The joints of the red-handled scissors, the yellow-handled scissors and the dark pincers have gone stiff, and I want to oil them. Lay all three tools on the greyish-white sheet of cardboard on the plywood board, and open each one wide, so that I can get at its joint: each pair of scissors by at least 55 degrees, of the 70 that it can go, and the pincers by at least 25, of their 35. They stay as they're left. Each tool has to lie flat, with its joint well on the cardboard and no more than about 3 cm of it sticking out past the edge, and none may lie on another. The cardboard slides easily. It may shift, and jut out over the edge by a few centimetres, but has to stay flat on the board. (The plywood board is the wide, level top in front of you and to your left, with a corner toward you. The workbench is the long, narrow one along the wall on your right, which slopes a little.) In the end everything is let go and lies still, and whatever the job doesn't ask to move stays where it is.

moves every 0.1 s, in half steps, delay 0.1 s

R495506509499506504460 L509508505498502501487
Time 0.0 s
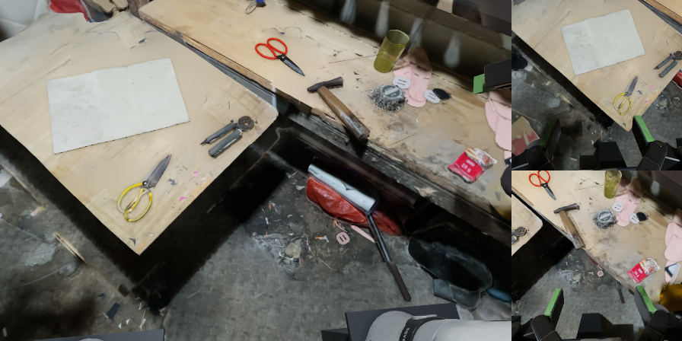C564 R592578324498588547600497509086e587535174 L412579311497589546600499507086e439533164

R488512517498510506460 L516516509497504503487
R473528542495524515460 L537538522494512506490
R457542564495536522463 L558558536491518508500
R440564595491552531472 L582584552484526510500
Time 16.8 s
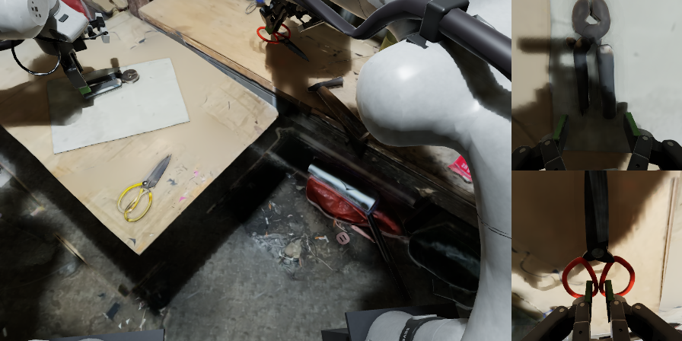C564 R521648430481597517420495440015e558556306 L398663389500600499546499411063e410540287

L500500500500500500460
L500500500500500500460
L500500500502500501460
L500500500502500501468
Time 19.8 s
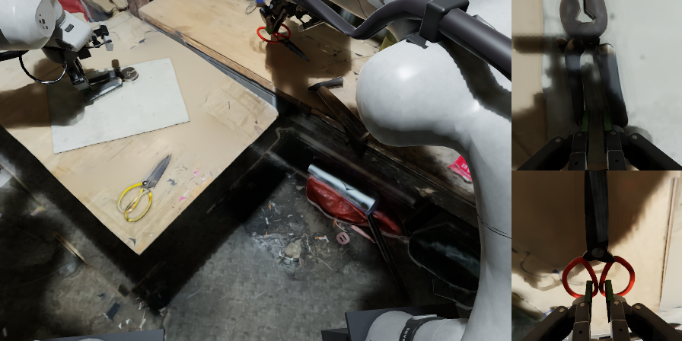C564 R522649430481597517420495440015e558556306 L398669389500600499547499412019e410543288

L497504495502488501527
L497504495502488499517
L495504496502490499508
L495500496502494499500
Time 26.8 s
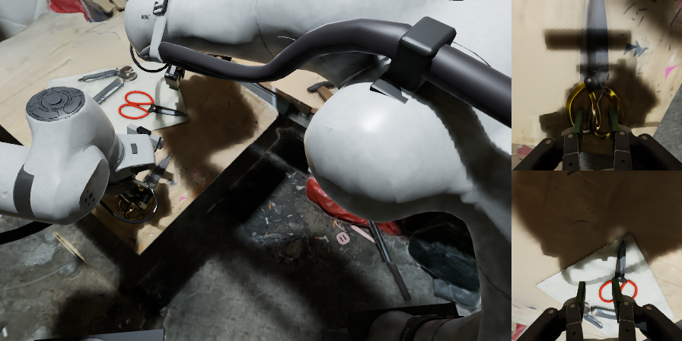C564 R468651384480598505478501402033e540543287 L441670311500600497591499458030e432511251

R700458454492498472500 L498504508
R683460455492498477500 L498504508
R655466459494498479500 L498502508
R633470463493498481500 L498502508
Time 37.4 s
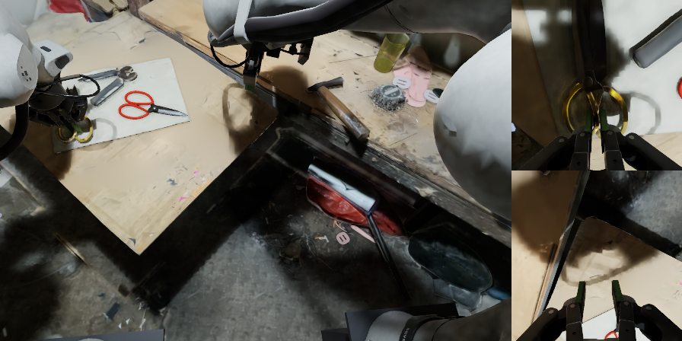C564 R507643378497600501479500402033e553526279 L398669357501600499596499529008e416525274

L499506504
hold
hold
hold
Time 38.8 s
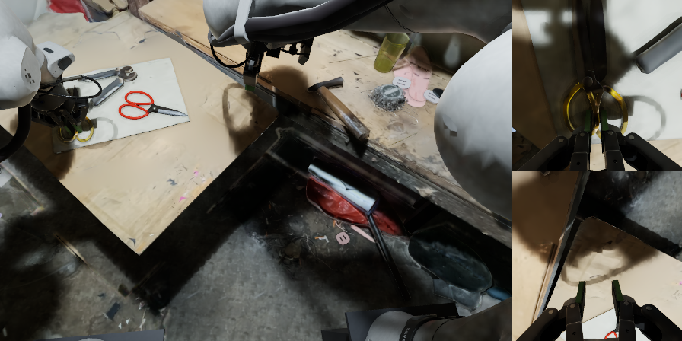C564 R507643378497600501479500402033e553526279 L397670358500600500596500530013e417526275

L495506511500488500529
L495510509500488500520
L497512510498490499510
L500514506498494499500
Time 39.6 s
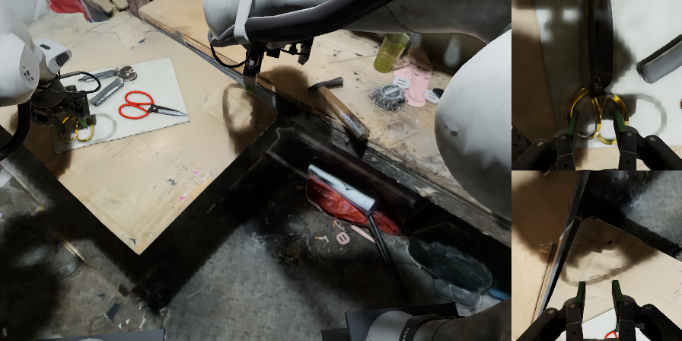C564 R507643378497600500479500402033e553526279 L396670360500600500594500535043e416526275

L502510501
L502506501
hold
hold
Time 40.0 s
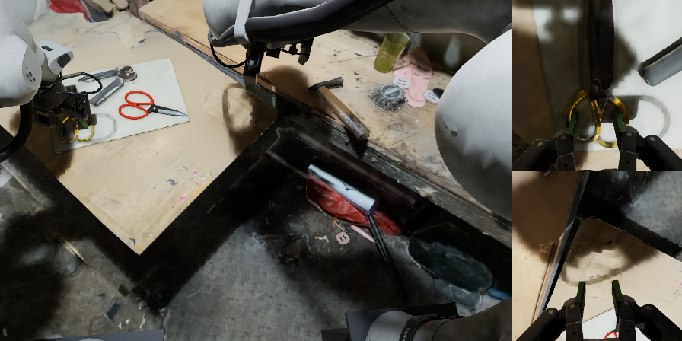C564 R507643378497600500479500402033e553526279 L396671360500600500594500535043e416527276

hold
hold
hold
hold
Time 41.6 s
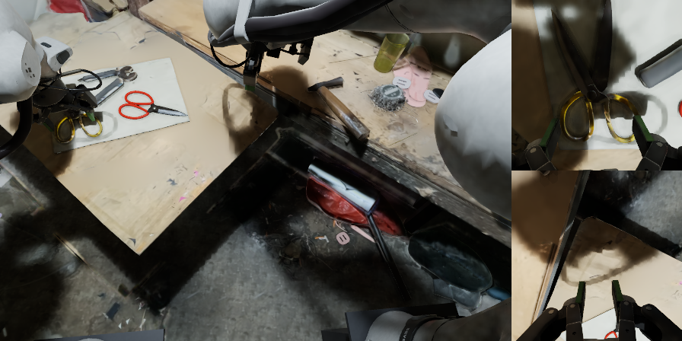C564 R507643378497600500479500402033e553526279 L396669361500600500593500536086e417527276

L500488492
L501490490
L501490490
L500490492
L502490492
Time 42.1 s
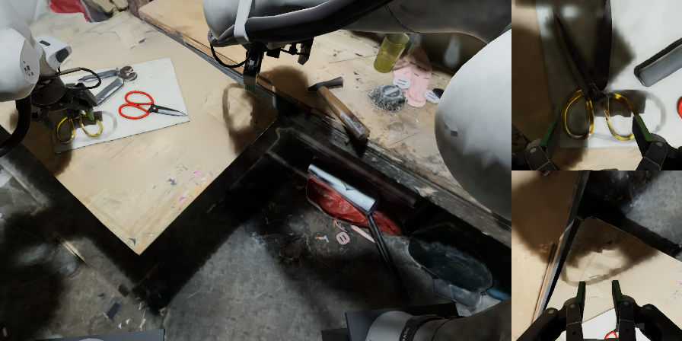C564 R507643378497600500479500402033e553526279 L396669361500600500593500536086e417526275

L503492490
L503496490
L502498492
L501500496
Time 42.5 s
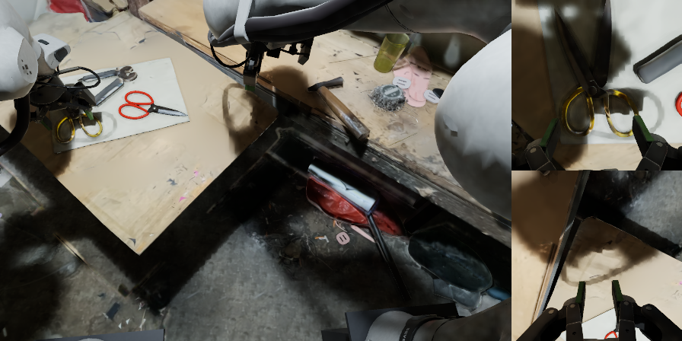C564 R507643378497600500479500402033e553526279 L396667360500600500593500536086e417525274

hold
hold
hold
hold
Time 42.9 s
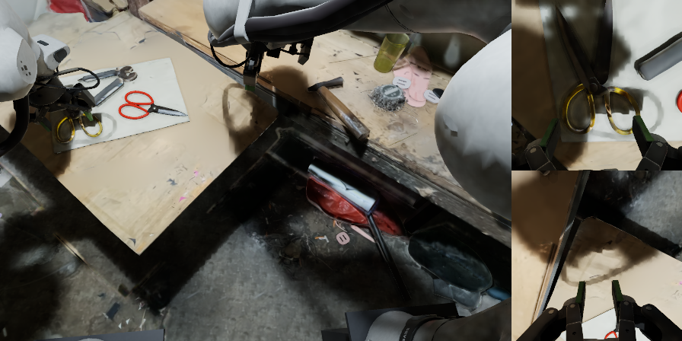C564 R507643378497600500479500402033e553526279 L396667360500600500593500536086e417525274

hold
hold
hold
hold
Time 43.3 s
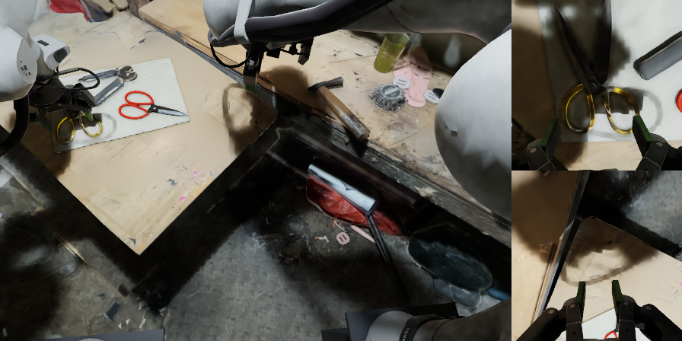C564 R507643378497600500479500402033e553526279 L396667360500600500593500535086e417525274

hold
L502502501500492500460
L507502498500486500460
L512502493500478500460
L516502490500474500460
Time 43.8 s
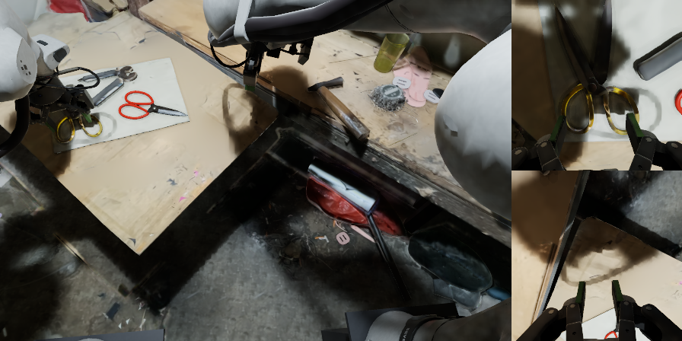C564 R507643378497600500479500402033e553526279 L397667360501600500592499539062e417525274

L516500490499476502460
L513498491499480502460
L510502495501486502460
L505508497501490502469
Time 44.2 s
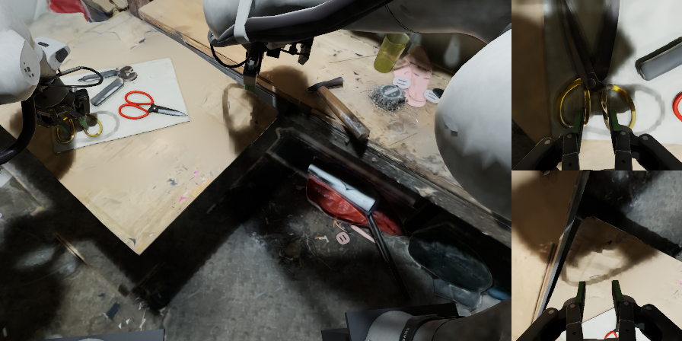C564 R507643378497600500479500402033e553526279 L399668359502600499589498546022e418525274

L501512496501492504479
L501516498501492504489
L500514500501494504500
L499512502501494504500
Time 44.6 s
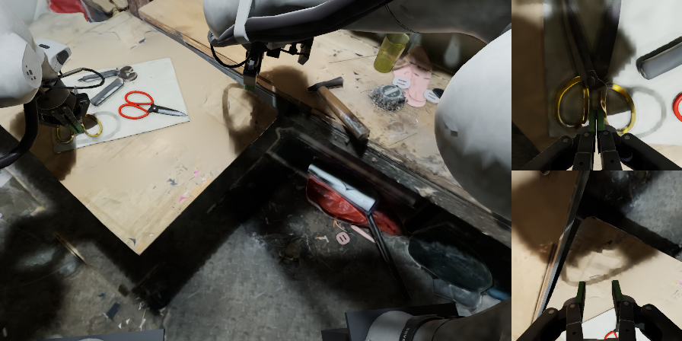C564 R507643378497600500479500402033e553526279 L399669358502600500588498547000e418525274

L498510501499494504500
L497510503499494504500
L497510503499494504500
L497510503499494504500
L497508503
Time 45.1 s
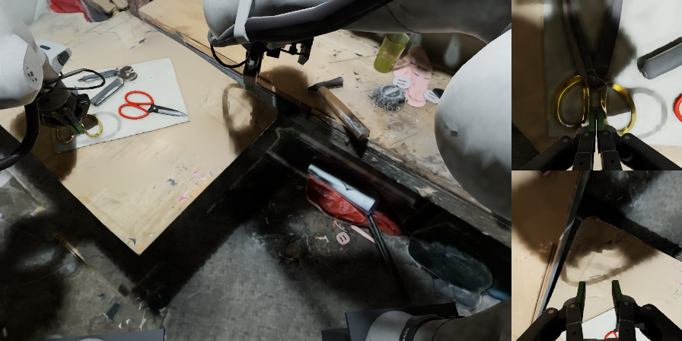C564 R507643378497600500479500402033e553526279 L399669358502600500587499549000e418525274

L497506503
L496504505
L496502505
L496500505
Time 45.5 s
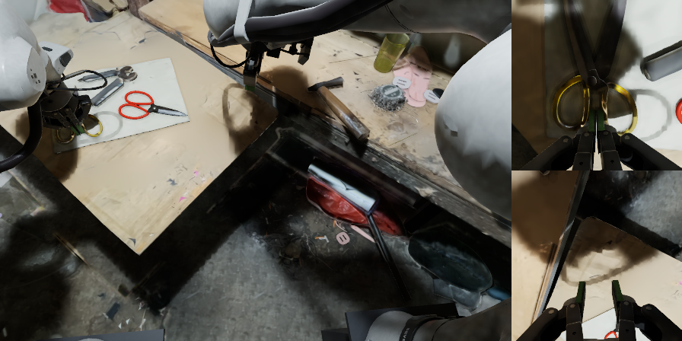C564 R507643378497600500479500402033e553526279 L399670358501600499587500550000e419525275

L496500505
L497500503
hold
hold
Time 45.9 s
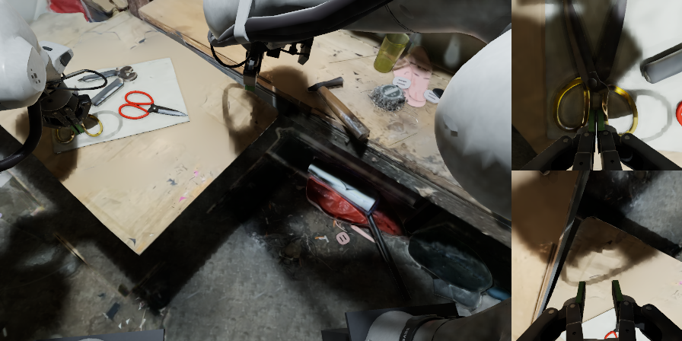C564 R507643378497600500479500402033e553526279 L399670358500600500587500550000e419526275

hold
hold
L509500505500482500532
L516500509500462500532
L520500510500458500529
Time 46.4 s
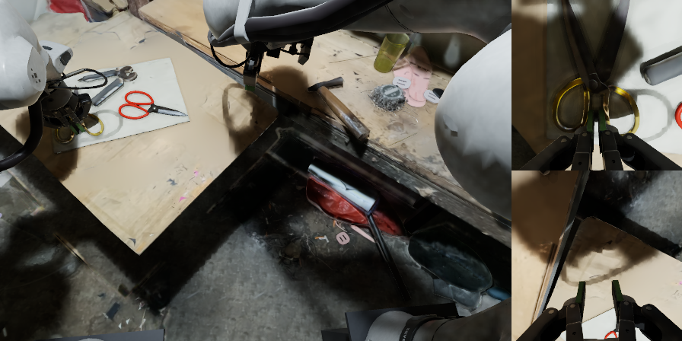C564 R507643378497600500479500402033e553526279 L399670359500600500585500553009e419526275

L520502508501462498519
L517504505501474498509
L514504502499482498500
L514494494499488498500
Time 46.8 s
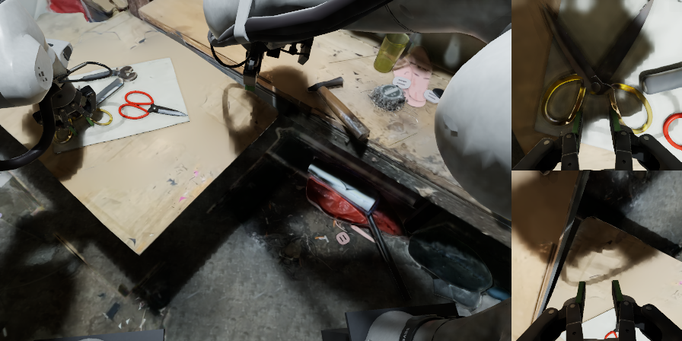C564 R507643378497600500479500402033e553526279 L401670360499600500574501567032e421526276

L518486489499494496500
L522466490499504496500
L526446491499514496500
L528448492499524496500
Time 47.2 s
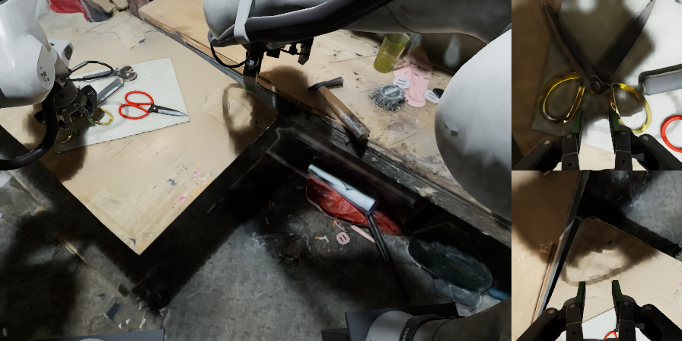C564 R507643378497600500479500402033e553526279 L402669360499600500573501568032e422526276

L528456492499532496500
L532468497497554497500
L537480501497576497500
L546484508497600497500
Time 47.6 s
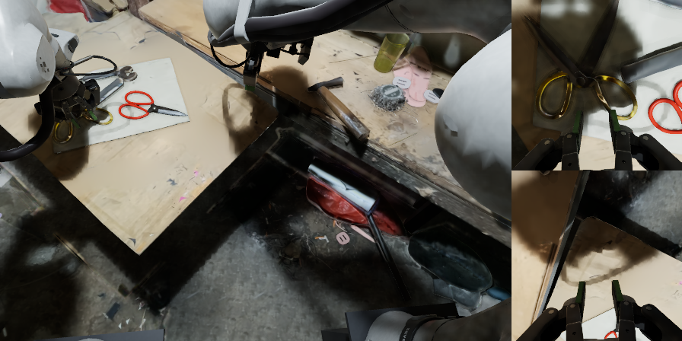C564 R507643378497600500479500402033e553526279 L405665362499600501584500554032e423524274

L549486517497616497500
L550486521497626497500
L548490527496630499500
L548494529494632498500
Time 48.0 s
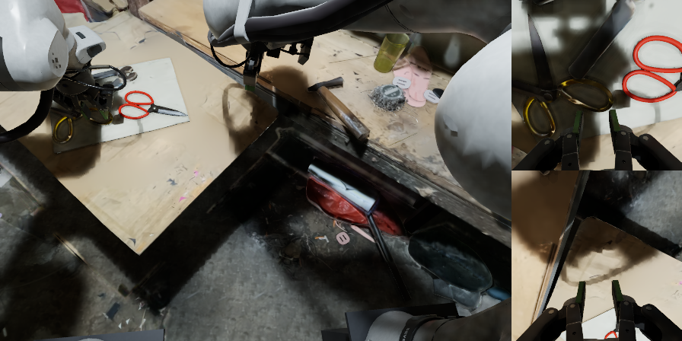C564 R507643378497600500479500402033e553526279 L414663366499600502600501493032e422524274

L547496531494634498500
L547498531494634498500
L546498533495634496500
L546498533494634498500
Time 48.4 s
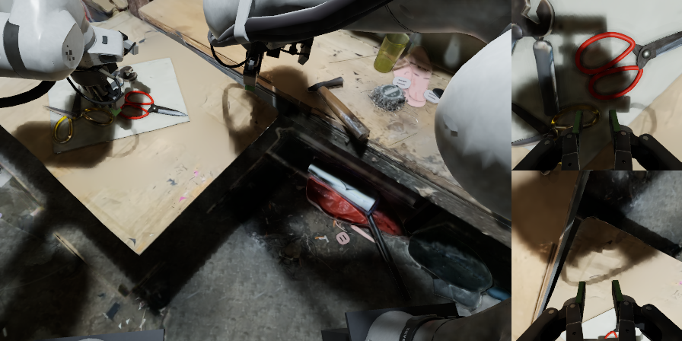C564 R507643378497600501479500402033e553526279 L421662371499600502574502433032e421526276

L548498534494634498500
L547500531494626498500
L544500528494620498500
L537508524495602496500
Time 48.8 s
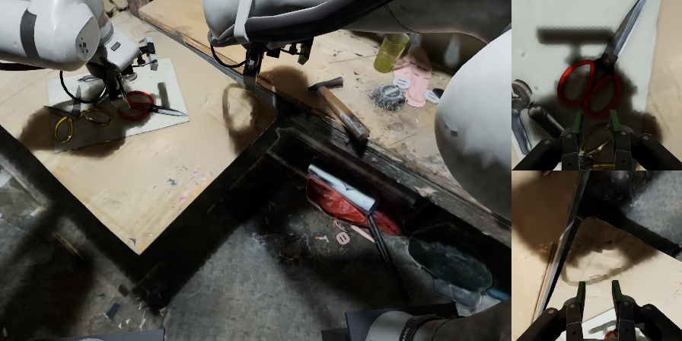C564 R507643378497600501479500402033e553526279 L427662376498600502526502404032e419529279

L530514519495588496500
L519526512495562496500
L511536505494540498500
L506528500494524498500
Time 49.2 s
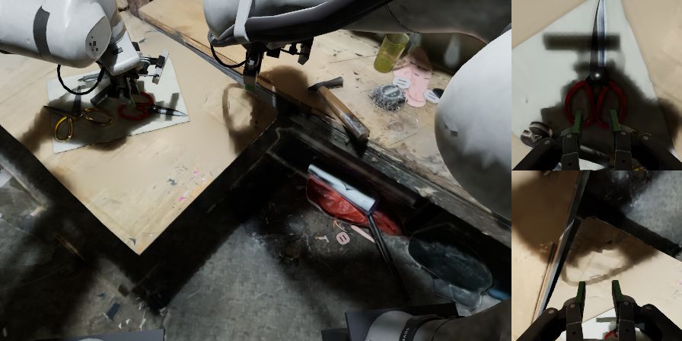C564 R507643378497600501479500402033e553526279 L431665379499600501486501401032e417533282

L506516500497514497500
L506504500497510497500
L506496502499508498500
L504494499499508498500
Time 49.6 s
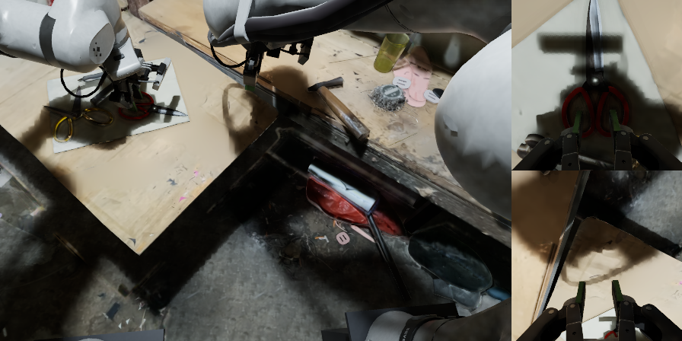C564 R507643378497600501479500402033e553526279 L431668379499600500483500402032e416535284

L505494497499508498500
L505496497499506498500
L501496496
L502498494
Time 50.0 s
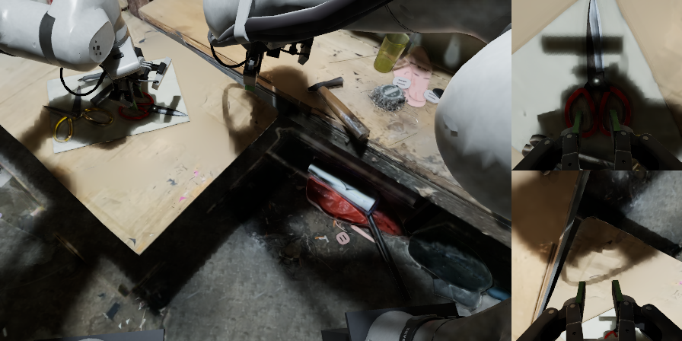C564 R507643378497600501479500402033e553526279 L432668379500600501480501402032e416535284

L501500496
L501500496
hold
hold
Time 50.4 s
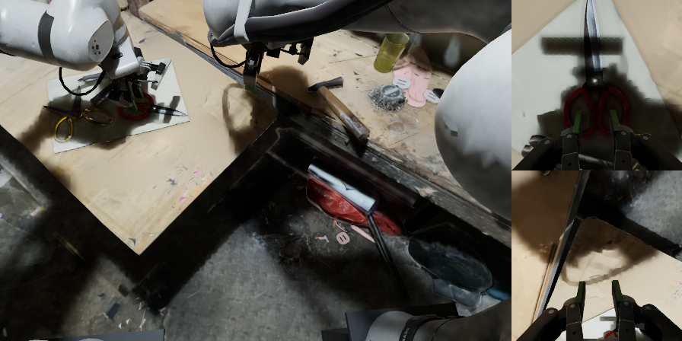C564 R507643378497600501479500402033e553526279 L432668379500600500479500402032e416535284

hold
L504502499500500500511
L509504499500500500511
L511506499500500500508
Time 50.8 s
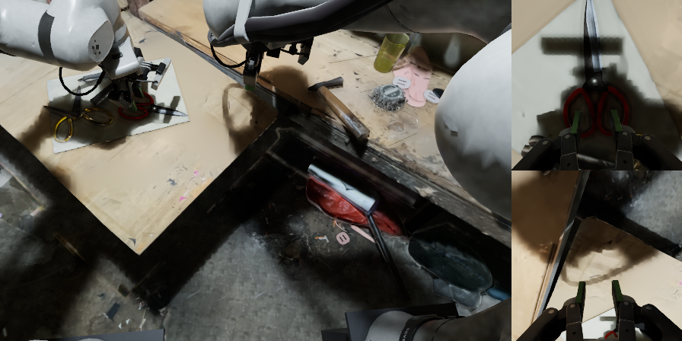C564 R507643378497600501479500402033e553526279 L432668379500600500479500402044e416535284

L513508500
L511514499
L508518500
L506520502
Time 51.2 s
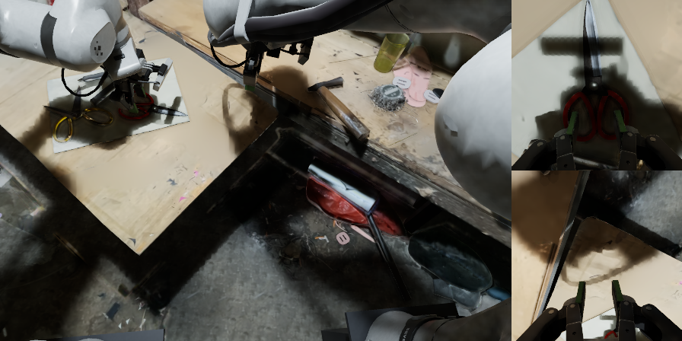C564 R507643378497600501479500402033e553526279 L433669378501600499478499402044e416535284

L503520503
L502516507
L501510509
L501506511
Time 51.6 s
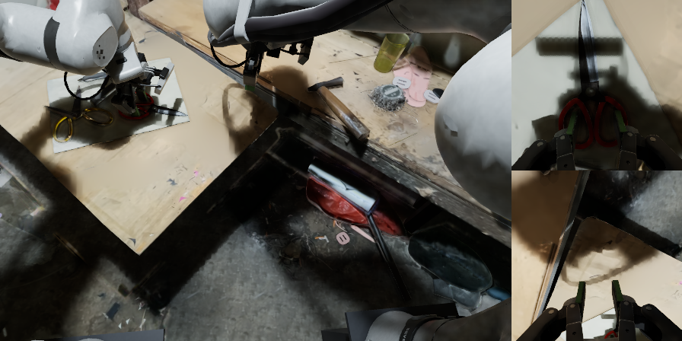C564 R507643378497600501479500402033e553526279 L434671377501600498478498402044e416536285

L500504513
L500504513
L498504512
L499504510
L498504508
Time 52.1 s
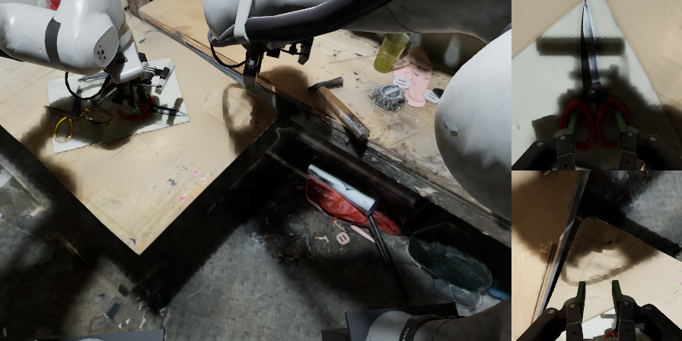C564 R507643378497600501479500402033e553526279 L434671378501600499478499402044e416536285

L496504505
L497502503
hold
hold
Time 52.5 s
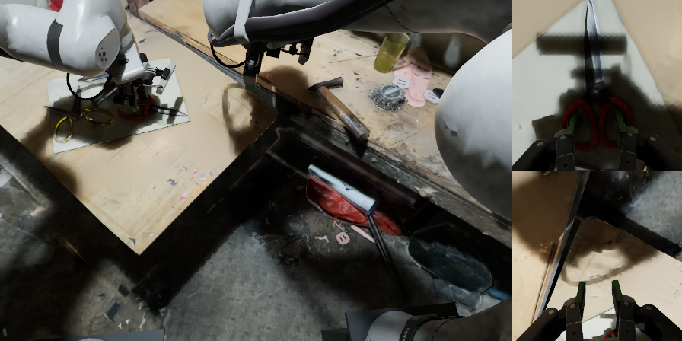C564 R507643378497600501479500402033e553526279 L434671379500600500479500402044e416536285

hold
hold
hold
L501506498500500500540
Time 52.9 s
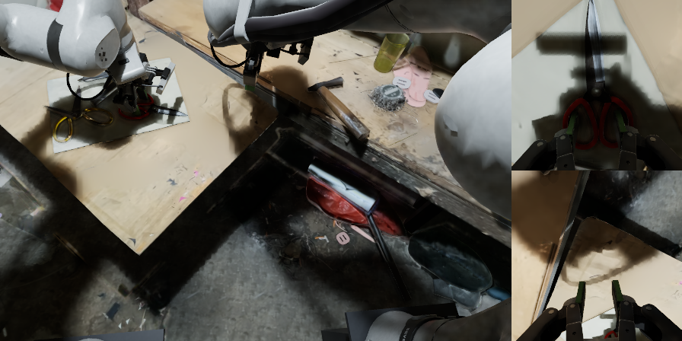C564 R507643378497600501479500402033e553526279 L434671379500600500479500402044e416537286

L501514498500500500540
L501516498500500500539
L502518499500500500530
L504502499500500500520
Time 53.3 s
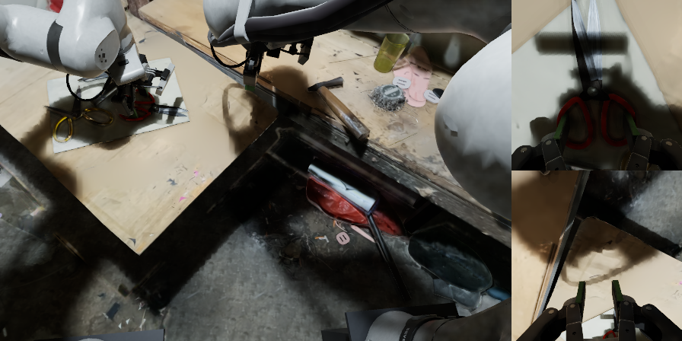C564 R507643378497600501479500402033e553526279 L433672379500600500479500402071e416537286

L506486500500500500510
L506474502
L504466499
L502466494
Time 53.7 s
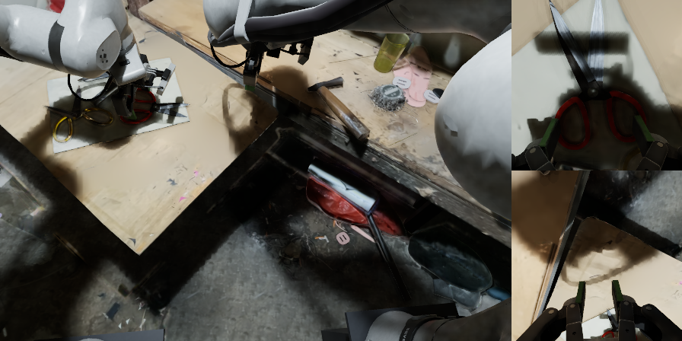C564 R507643378497600501479500402033e553526279 L433672380499600501479501402086e417537286

L503466490
L504472487
L505478485
L503482482494500498500
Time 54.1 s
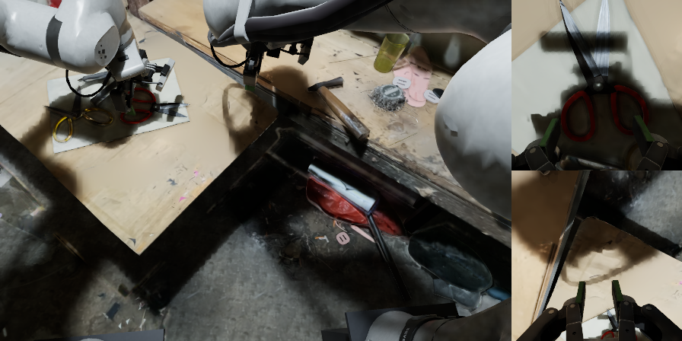C564 R507643378497600501479500402033e553526279 L433669381499600502479502402086e417536285

L504484480494500498500
L504484480494500498500
L504484480494500498500
L505484483
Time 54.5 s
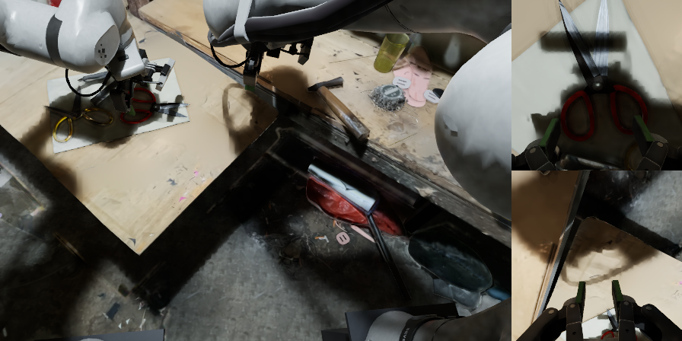C564 R507643378497600501479500402033e553526279 L433669380499600501479501402086e417536285

L502488486
L499494489
L499500491
L498504493
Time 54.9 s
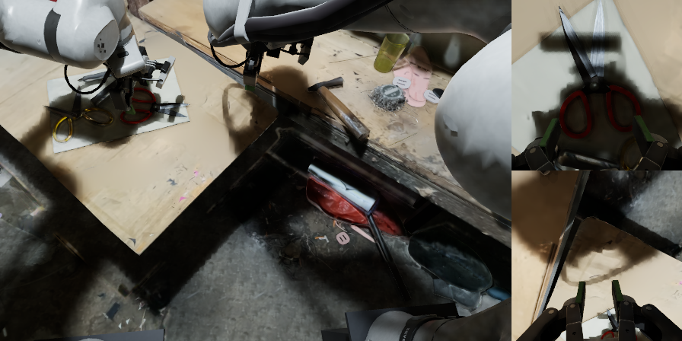C564 R507643378497600501479500402033e553526279 L434667379499600500480499402086e417535284

L499504496
L502502501
L501500502
L503498505
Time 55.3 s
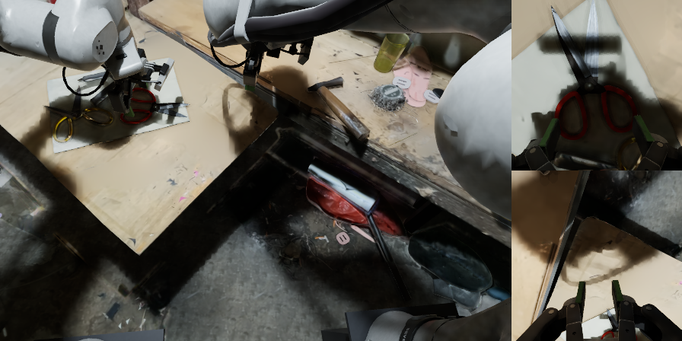C564 R507643378497600501479500402033e553526279 L433668378500600499479499402086e417534284

L501500504
L501500504
L501500504
L501500504
L501500504
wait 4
L496502501500494500460
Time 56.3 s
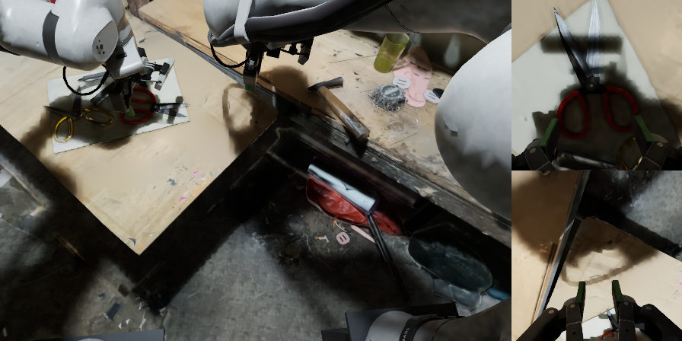C564 R507643378497600501479500402033e553526279 L434667379500600500479500402086e417534284

L493502502500488500460
L489502503500482500460
L484502504500478500460
L486502504499480502460
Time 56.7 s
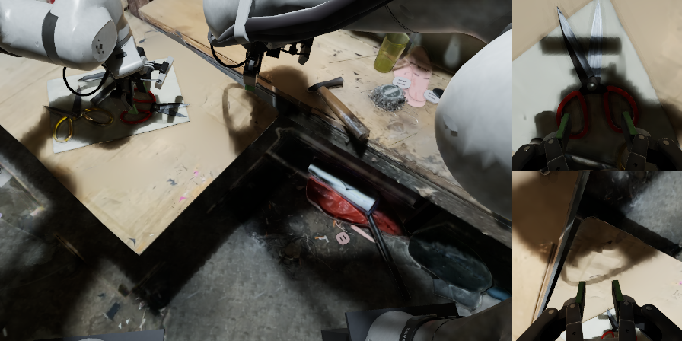C564 R507643378497600501479500402033e553526279 L433667378501600499483500402057e417534284

L489500503499482502460
L493506504501486502460
L493512504501490502469
L495516503501492502479
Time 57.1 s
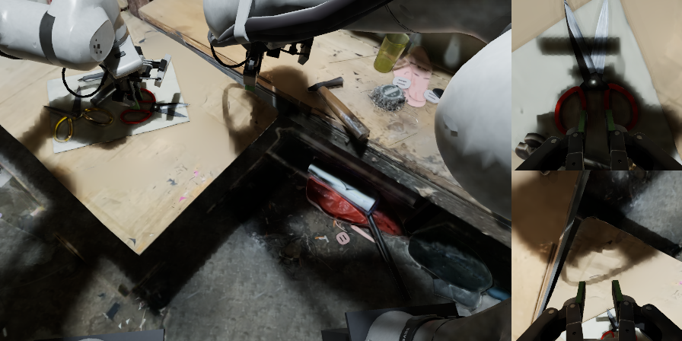C564 R507643378497600501479500402033e553526279 L432668379501600500488500401016e417534284

L496520501499494502489
L498520501499494502500
L499518502
L499516504
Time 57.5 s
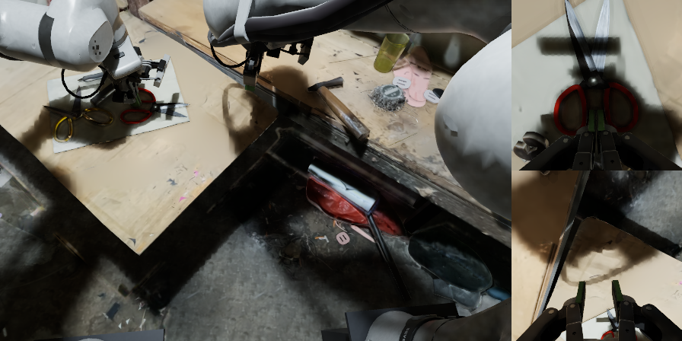C564 R507643378497600501479500402033e553526279 L432668378501600500489500401000e416535284

L501516504
L501516504
L501514504
L501510504
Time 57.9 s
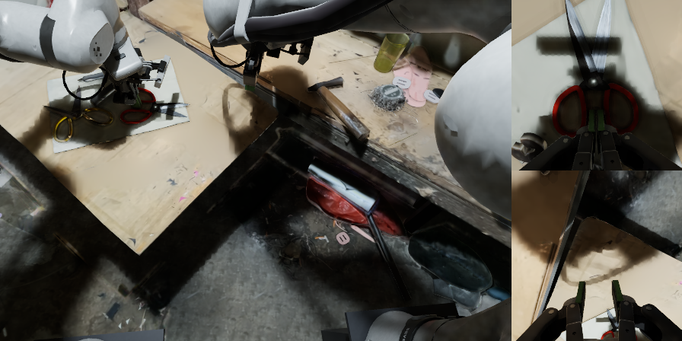C564 R507643378497600501479500402033e553526279 L432670378501600500491500400000e417535284

L498504506
L496500507
L496498507
L496498505
